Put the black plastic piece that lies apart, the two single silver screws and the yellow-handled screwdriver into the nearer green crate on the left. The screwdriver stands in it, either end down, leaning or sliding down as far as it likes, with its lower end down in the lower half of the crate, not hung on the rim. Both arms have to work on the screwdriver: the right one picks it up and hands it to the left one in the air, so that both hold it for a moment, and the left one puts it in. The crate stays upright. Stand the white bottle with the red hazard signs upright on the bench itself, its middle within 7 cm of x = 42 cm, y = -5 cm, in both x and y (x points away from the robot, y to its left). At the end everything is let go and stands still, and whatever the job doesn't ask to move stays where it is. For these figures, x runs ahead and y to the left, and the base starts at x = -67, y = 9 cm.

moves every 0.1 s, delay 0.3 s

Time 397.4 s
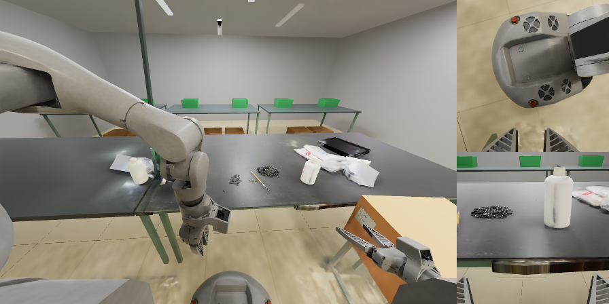C530 R636646339494536593600499506119e578594206 L478629309500600499477499403026e418490312 E500530

B522500496
B522500496
B522500496
B522500496
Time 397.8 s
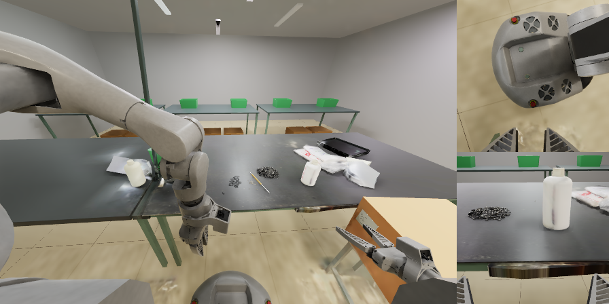C530 R635644336494536593600499506119e577593204 L477627307500600499477499403026e417488310 E500530

B522500495
B522499495
B522499495
B522499496
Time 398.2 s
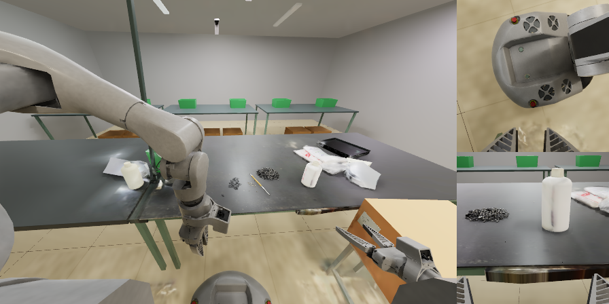C529 R637645340494536593600499506119e579593207 L479628310500600499477499403026e419489313 E500530

B522500496
B522500496
B522500496
B522500496
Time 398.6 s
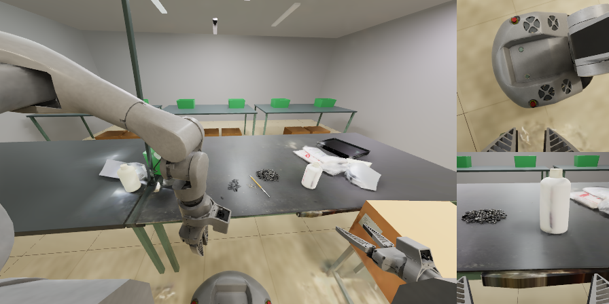C529 R640645342494536593600499507119e582594209 L481628312500600499478499403026e422489315 E500530

B522500496
B522500495
B522499495
B522499496
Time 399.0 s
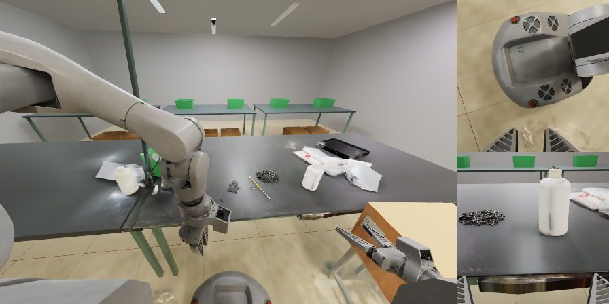C529 R638643339495536593600499506119e579592207 L479626310500600499477499403026e420487313 E500530

B522499496
B522500496
B522500496
B521500496
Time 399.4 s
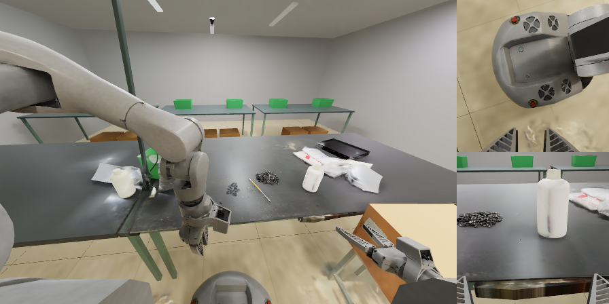C529 R637644337495536593600499506119e578593205 L479627309500600499477499403026e419488312 E500530

B521500495
B522500495
B522500496
B522500496
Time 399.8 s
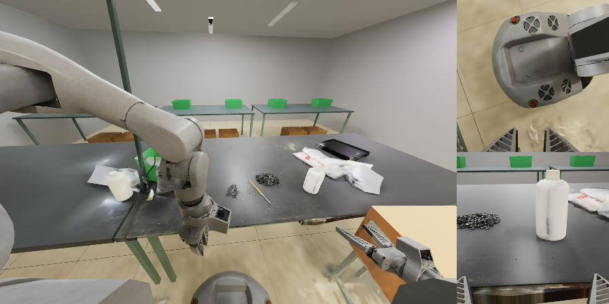C530 R638645338495536593600499506119e579594206 L479628309500600499477499403026e420489313 E500530

B522499496
B522499496
B522499495
B522500496
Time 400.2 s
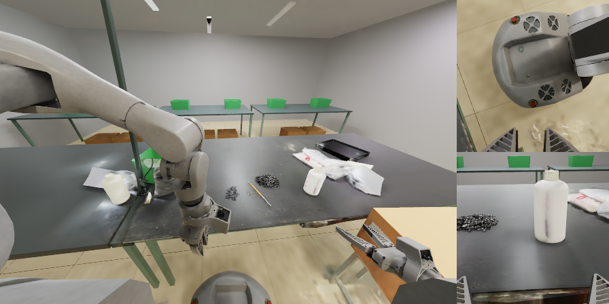C530 R634646335496536593600499505119e574595203 L475629308500600499476499403026e416490312 E500530

B522500496
B522500496
B522500496
B522500495
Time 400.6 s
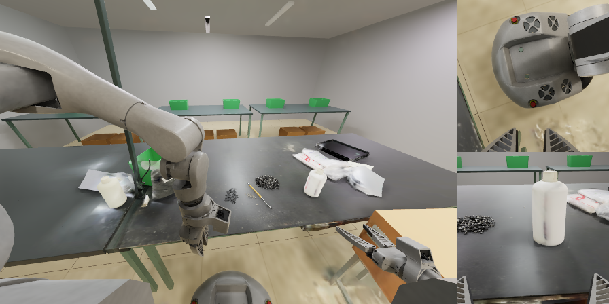C530 R636646338494536593600499507119e579594206 L478629308500600499478499403026e418490311 E500530

B522500495
B522500496
B522500496
B522499496
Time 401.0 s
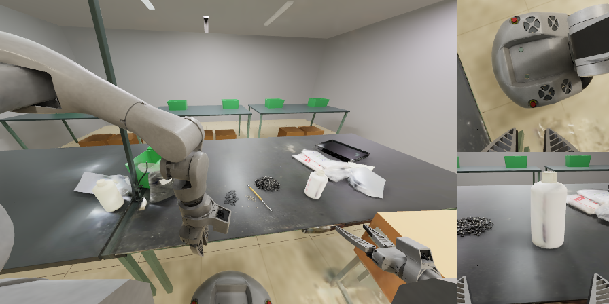C529 R636643338494536593600499506119e578592206 L478627309500600499477499403026e418488312 E500530

B522499496
B522499496
B522500495
B522500495
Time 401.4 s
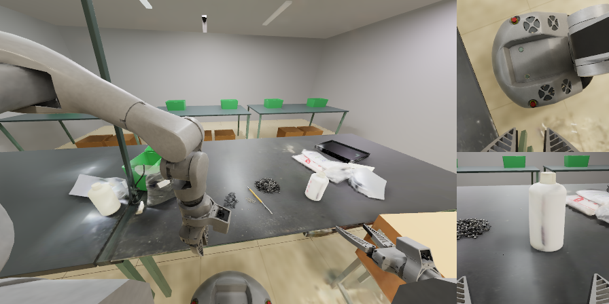C529 R639640339494536593600499506119e581589206 L481624309500600499477499403026e421485313 E500530

B522500495
B522500496
B522500496
B522500496
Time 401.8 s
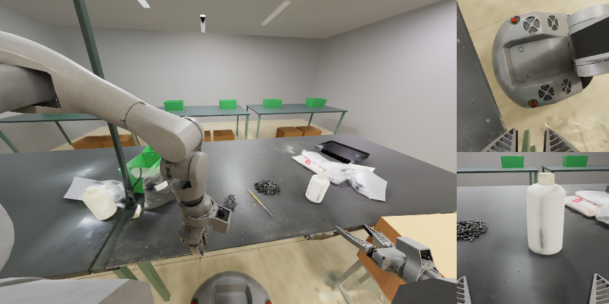C529 R639642338494536593600499507119e581591205 L480626308500600499478499403026e421487311 E500530

B522500496
B522500496
B522500496
B522500496
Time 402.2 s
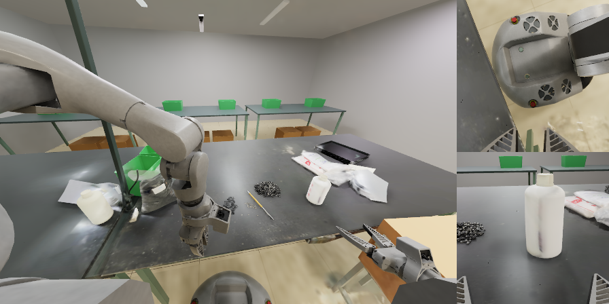C530 R637647337494536593600499506119e578596205 L478630308500600499477499403026e419491311 E500530

B522500495
B522499495
B522499496
B522499496
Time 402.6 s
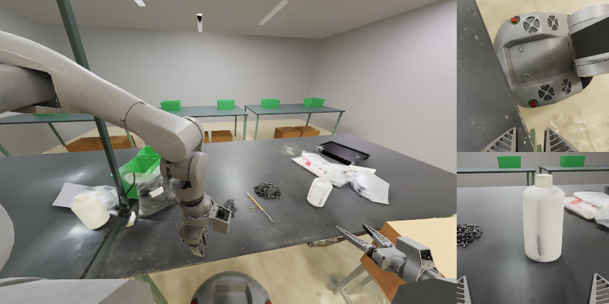C529 R636645341494536593600499507119e579593208 L478628310500600499478499402026e418489313 E500530

B522500496
B522500496
B522500495
B522500495
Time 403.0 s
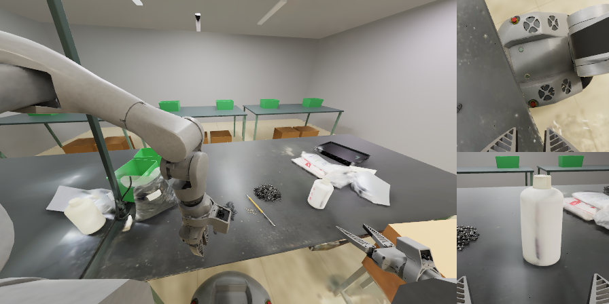C530 R640645337494536593600499506119e582594204 L481628307500600499477499403026e422489310 E500530

B522500495
B522500496
B522500496
B522500496
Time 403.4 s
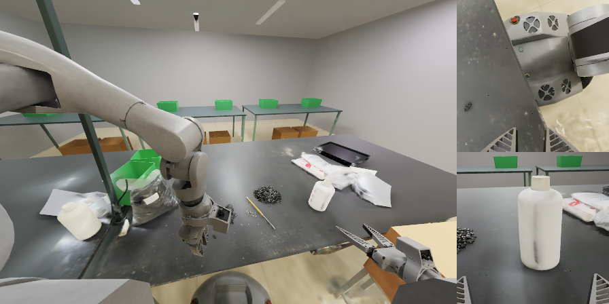C529 R637644337495536593600499506119e578593205 L479628308500600499477499403026e419489312 E500530

B522500496
B522500496
B522500496
B522500496
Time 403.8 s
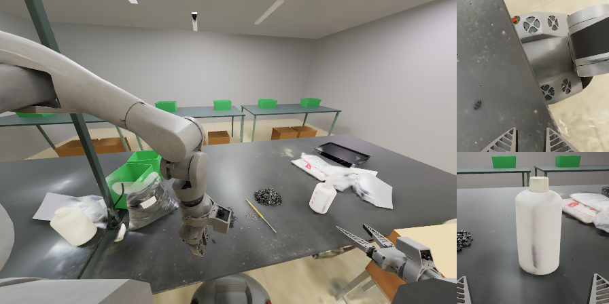C529 R637645338494536593600499506119e579594205 L479628308500600499477499403026e419489311 E500530

B522500495
B522500495
B522500496
B522500496
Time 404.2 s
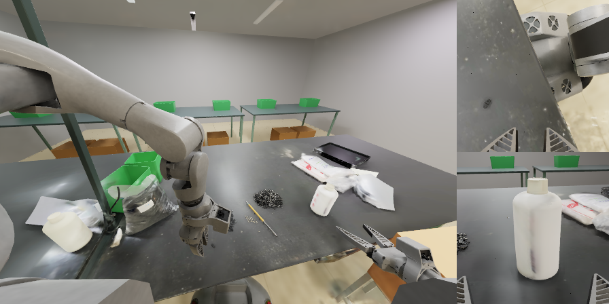C529 R636647341495536593600499506119e577596209 L478630313500600499477499403026e418491316 E500530

B522500496
B522500496
B522499496
B522499495
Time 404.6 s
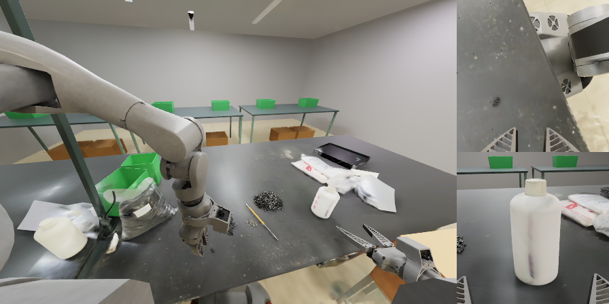C530 R636645338495536593600499506119e577594206 L478629309500600499477499403026e418490312 E500530

B522499496
B522500496
B522500496
B522500496
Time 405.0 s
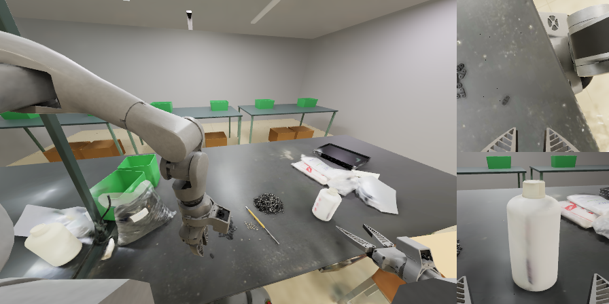C529 R637646336495536593600499506119e578594204 L479629308500600499477499403026e419490312 E500530

B522500495
B522500495
B522500495
B517500497
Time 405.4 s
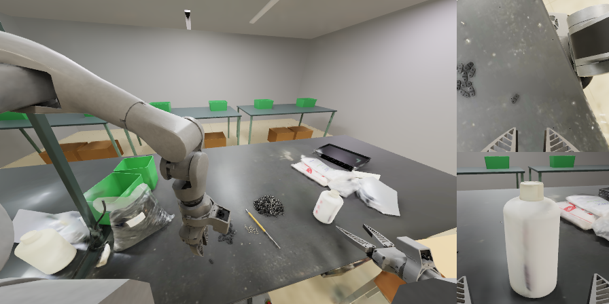C529 R635646339494536593600499507119e578595206 L477629309500600499478499403026e417490312 E500530

B512500499
B508499499
hold
hold
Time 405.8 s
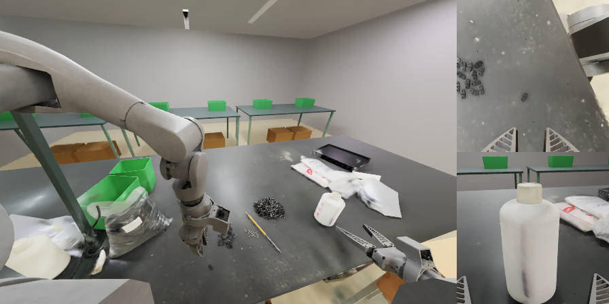C529 R638650337494536593600499507119e581599203 L480633306500600499478499402026e420494308 E500530

hold
hold
hold
R500502510 L500507500500504500500
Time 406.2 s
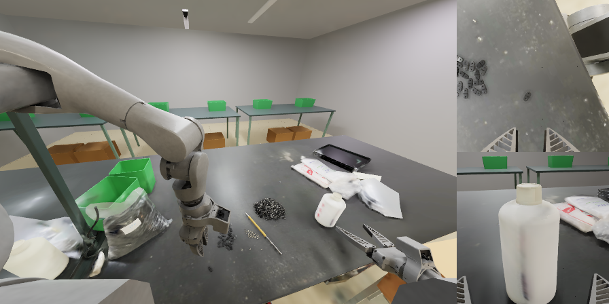C529 R638650336494536593600499507119e581599204 L480633305500600499478499402026e421495309 E500530

R499504520 L501515501500507500500
R497505530 L503526497499511500500e517506511
R498504533 L504532496499513500500e523507514
R498503534 L506532499500515500500
R498503533 L505533499500515500500
R498502531 L505535497499515500500
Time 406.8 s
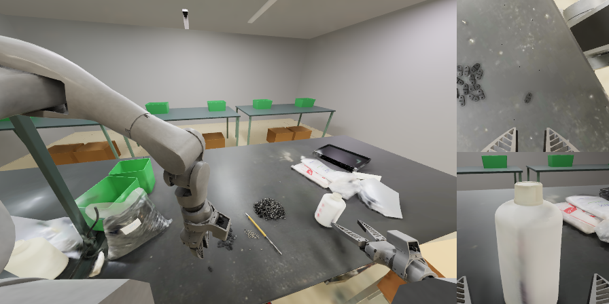C529 R638652345494536593600499507119e583601209 L480642306499600500465500406026e425498312 E500530

R499501529 L505535497499515500500
R498502529 L505535497499515500500
R498502528 L504533497499514500500
R499500518 L503521496499508500500
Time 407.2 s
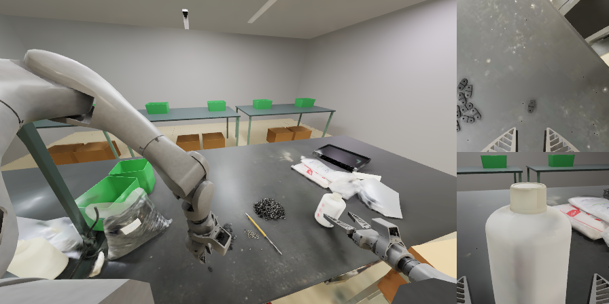C529 R637653356493536593600499507119e585604217 L482656307499600501446501416026e433503317 E500530

R500500512 L503518496499505501500
R499502509 L502519498499504500500
R499501509 L501520497499504500500e505518505
R500501507 L501513497
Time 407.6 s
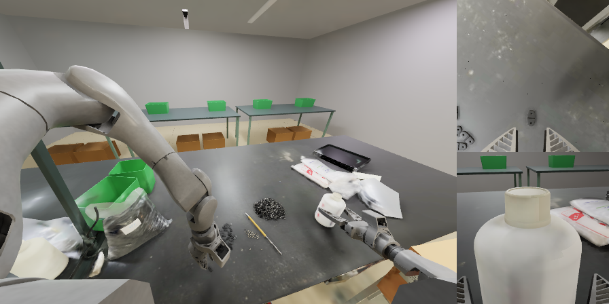C529 R636653364494536593600499507119e586605222 L483665307499600501436500424026e440509320 E500530

R500501504 L500511497
R499501502 L499510500500501500500
L500510499
L502508499
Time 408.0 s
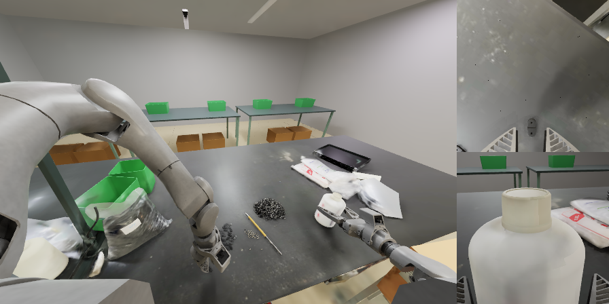C529 R636654366494536593600499507119e586606224 L484671307499600500433499426026e442514321 E500530

L501506499
L501506499
L502506499
L501506500
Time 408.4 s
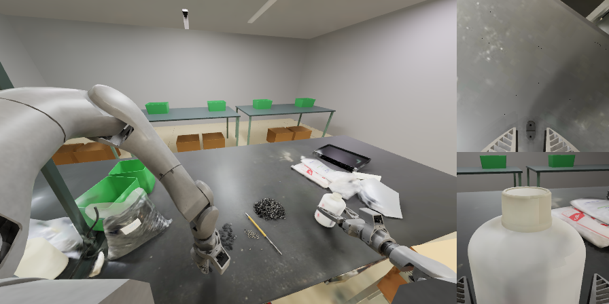C529 R636654366494536593600499507119e586606224 L483674307499600500432499426026e443516322 E500530

L501505500
L501503499
L502502499
hold
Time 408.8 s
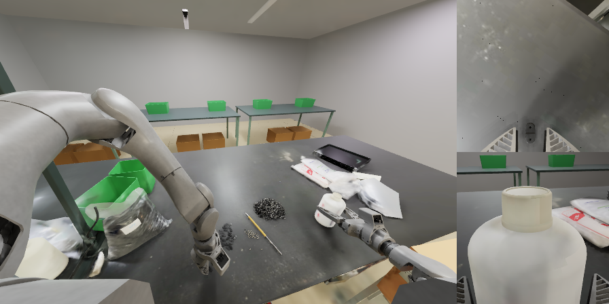C529 R636654366494536593600499507119e586606224 L483676307499600500432499426026e443518322 E500530

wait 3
L502501501
L502501501
L501501500
L501502500
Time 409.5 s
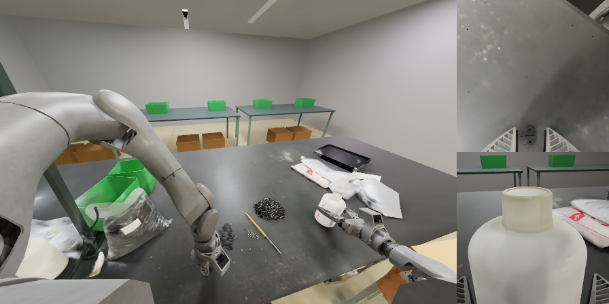C529 R636654366494536593600499507119e586606224 L483677307499600500432499426026e443519322 E500530

L501502500
L501502500
L500502500
hold
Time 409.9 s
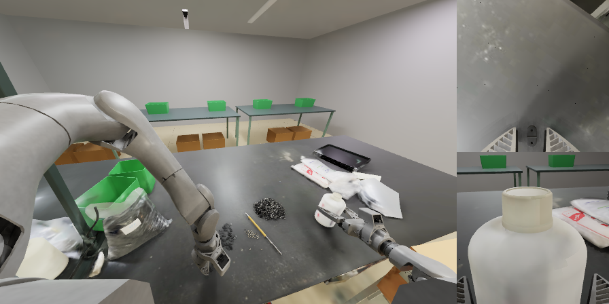C529 R636654366494536593600499507119e586606224 L484677307499600500432499426026e443519322 E500530

L500502500
L500502500
L500502499
L500500500
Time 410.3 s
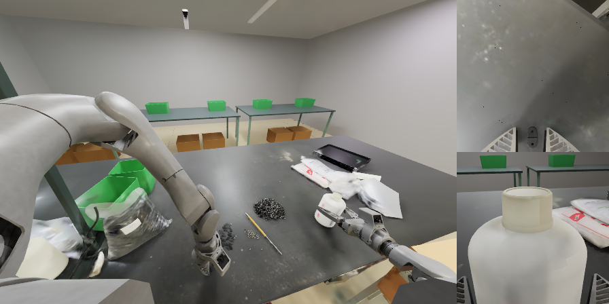C529 R636654366494536593600499507119e586606224 L484678307499600500432500426026e444519322 E500530

hold
L500499500
L500498500
L500497500
L499498499
L499499499
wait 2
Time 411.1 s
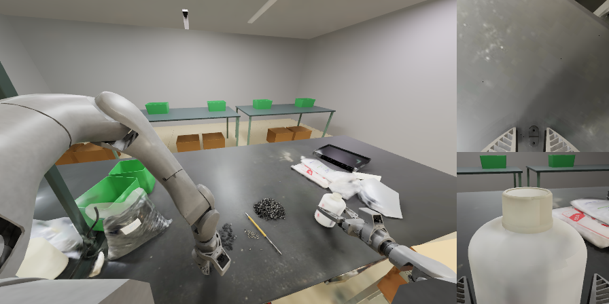C529 R636654366494536593600499507119e586606224 L484677307499600500432500426026e444519322 E500530

L499499498500500500488
L499500496499500501488
L499501497500500501495
L499501499
L498501500
hold
